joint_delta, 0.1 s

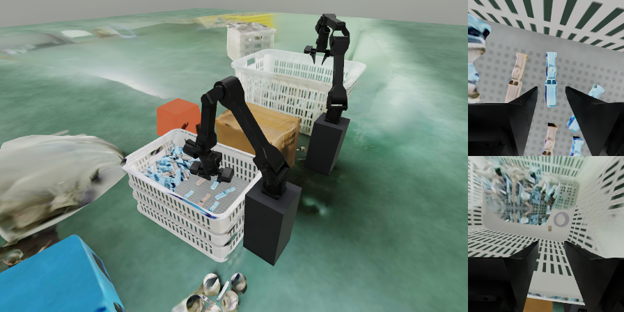R joints -55 122 124 -82 4 24, 246 -680 449, 4 -18 -98, -98 -19 -1, 40. L joints 1 129 50 -7 17 74, 307 264 135, 7 -30 -95, -96 -28 2, 45. Camera -222 835 841, 48 -65 -59, -81 -59 0

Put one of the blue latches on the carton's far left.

R500500500500500500499 L500526506519500499497
